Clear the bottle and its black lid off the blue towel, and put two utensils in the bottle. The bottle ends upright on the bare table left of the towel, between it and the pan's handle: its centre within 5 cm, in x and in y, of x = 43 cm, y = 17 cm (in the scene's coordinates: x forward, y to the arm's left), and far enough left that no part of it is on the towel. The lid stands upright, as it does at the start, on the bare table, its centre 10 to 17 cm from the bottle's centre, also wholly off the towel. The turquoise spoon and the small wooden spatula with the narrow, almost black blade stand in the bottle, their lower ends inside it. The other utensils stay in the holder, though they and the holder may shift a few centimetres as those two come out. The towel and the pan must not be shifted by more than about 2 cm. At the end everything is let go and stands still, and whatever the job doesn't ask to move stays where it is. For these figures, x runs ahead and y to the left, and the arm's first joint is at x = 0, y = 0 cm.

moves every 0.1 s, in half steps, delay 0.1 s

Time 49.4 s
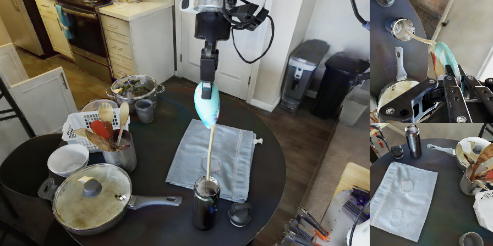C540 R512573363494591459484458411009e617506326

R497504501
R497504501
R497502501
hold
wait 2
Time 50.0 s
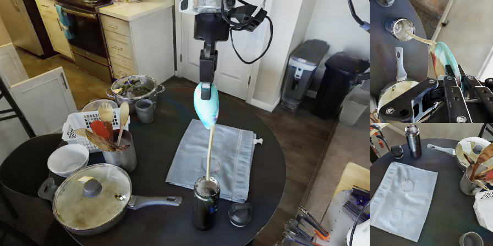C540 R512574363494591458484458411009e616506326

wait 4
R500524500
R500546500
R498572499499500497491
R497592501
R497604503498502499491
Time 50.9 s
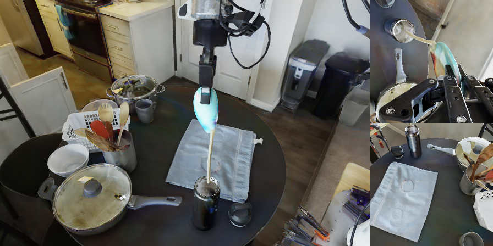C540 R512580363496590457484457411009e614506327

R498610506497502501491
R501588504
R500586506496504505491
R501586509494504506491
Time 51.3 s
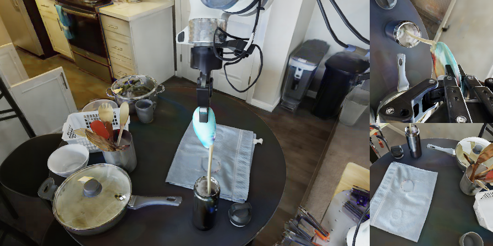C540 R511594364498589455484455412009e611507330

R501582509494504506491
R502590511494504506491
R502596511492504505491
R502590511494504506491
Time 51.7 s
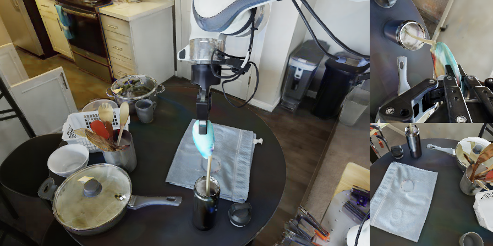C540 R511604365497588452484452414009e608508333

R504594512492504505491
R503590514494504506491
R504584512494504506491
R503560510496504505491
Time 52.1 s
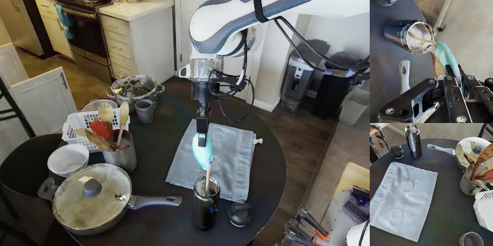C540 R512617367496585448485448416009e603511337

R504550508496504505491
R504542508498504506491
R502540507498504506491
R504538506
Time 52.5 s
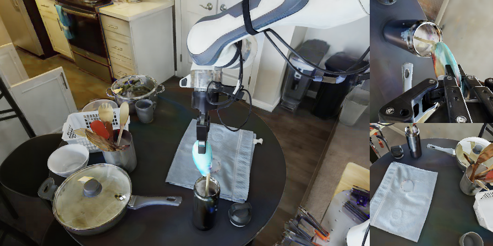C540 R512624368495584445485445418009e600513340

R505530504
R505528504
R503524503
R503524503
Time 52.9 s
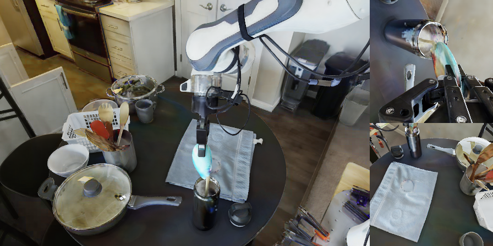C540 R512628369495583445485444418009e598514341

R506526502499504504491
R506528502
R506524502
R505518504
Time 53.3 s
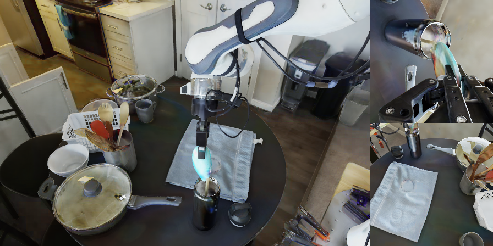C540 R512631369495583444486444419009e597515342

R503510503
R503506503503504503491
R504504499
R503502497501502503540
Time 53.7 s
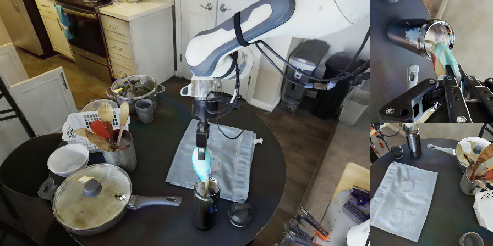C540 R512633370494583444485444419009e597515343

R505498493499502502540
R504494495500500500538
R503494497502500501529
R503494499502500501520
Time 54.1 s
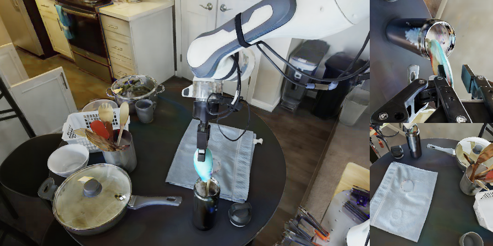C540 R512633369493582444485443419033e597515343

R503498499500500500511
hold
hold
hold
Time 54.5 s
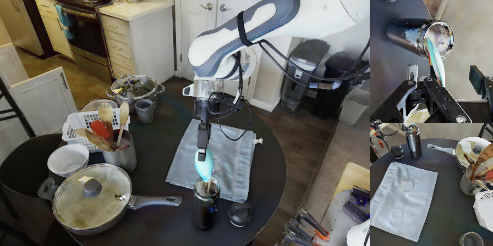C540 R512632369492583444485444419049e598514342

hold
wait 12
R497498501
R498476516
R502454530
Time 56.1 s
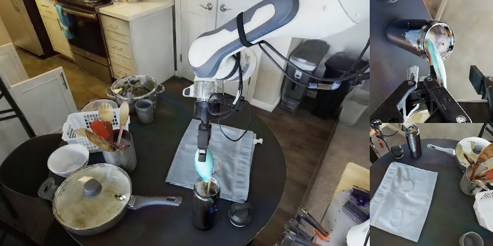C540 R513633369493583444485444419049e598514343

R497428548506500500500
R495412562511500500500
R468430552526500503500
R445452535539502504500
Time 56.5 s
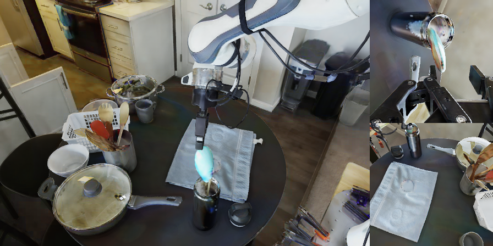C540 R509623377490584447487446417049e599514342

R425478518549504505500
R411494504555506507500
R406500500557506508500
R412504502557506508500
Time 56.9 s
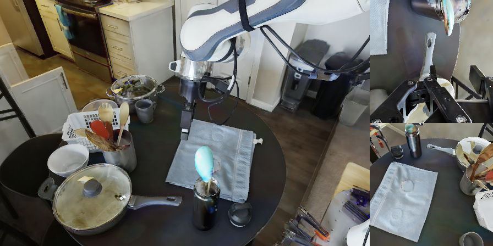C540 R498621381485593466488464407049e599513340

R446502502540506506500
R448508509538506505500
R442514519540506508500
R450514520536506507500
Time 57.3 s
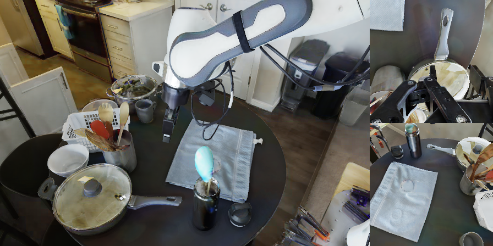C540 R485621382481598490488487402049e596514336

R438524518536506507500
R432532522536506507500
R428532527535506509500
R422538533535506509494
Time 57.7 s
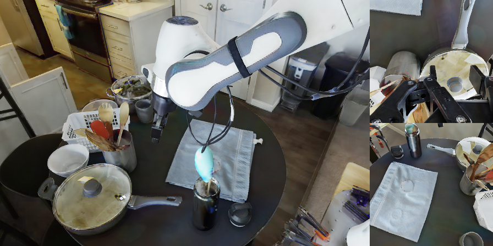C540 R477624384478597505487502401049e592515336

R418542538535504509494
R412546543535504509495
R428534533525504507500
R430538534523504508500
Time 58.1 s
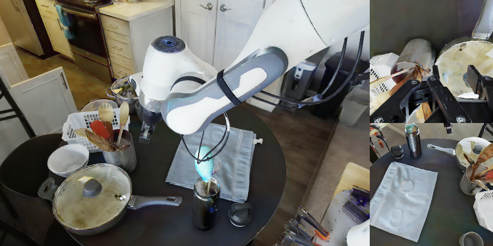C540 R468630389475594521485517403042e584520337

R431536537523502508500
R435534538523502508500
R439532533521502506500
R449524524515502505500
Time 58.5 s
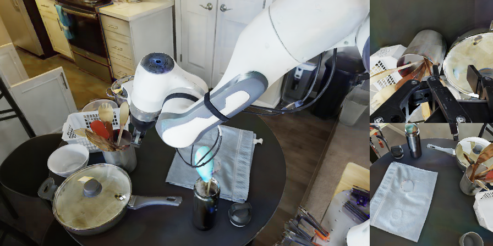C540 R460636394473592530484526405042e576526337

R455518520513502505495
R460512517513502505495
R465508515511502504500
R468508512511500506500
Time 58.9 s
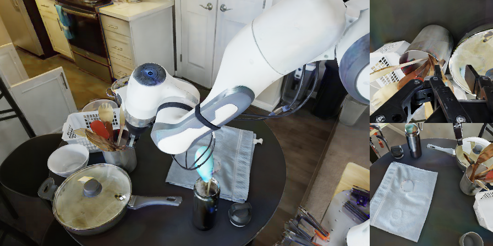C540 R455640397472590534483530406037e571531337

R471508511509500505500
R473506509509500505500
R475506510509500503500
R476504508509500503500
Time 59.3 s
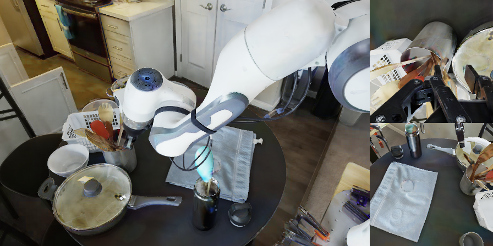C540 R453642399471589536483532407037e569534337

R477502504509500505500
R480498501507502505500
R485496499505502504500
R488494498
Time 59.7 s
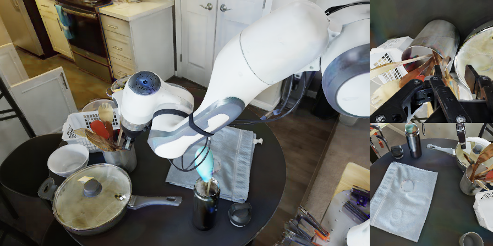C540 R451643400471588538482534408037e567536337

R490494498
R490494498
R492496497
R494498498
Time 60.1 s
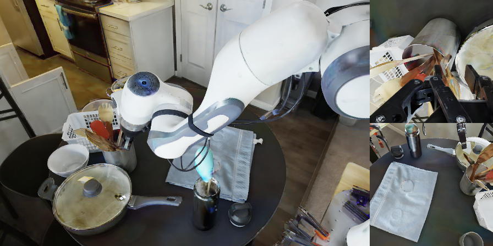C540 R451643400471587539482535408037e567536337

hold
hold
hold
hold
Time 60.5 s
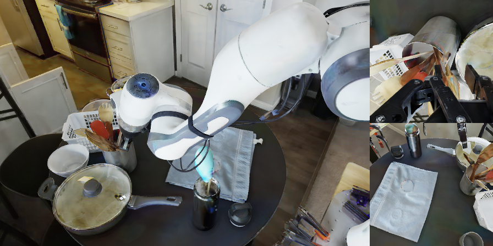C540 R450643400470587540481535408037e566536336

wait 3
R492516505
R483534513
R478550520500502500500
R474558525
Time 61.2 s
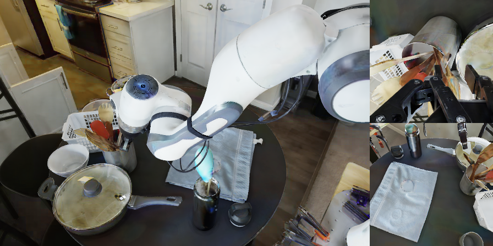C540 R449644400470587540482536408037e565538336

R477550523
R477542523
R480532520
R482526519
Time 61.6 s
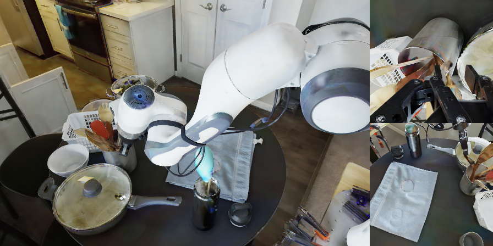C540 R447653403471587541481537409037e561544338

R486518514
R488516510
R490514509
R490516509
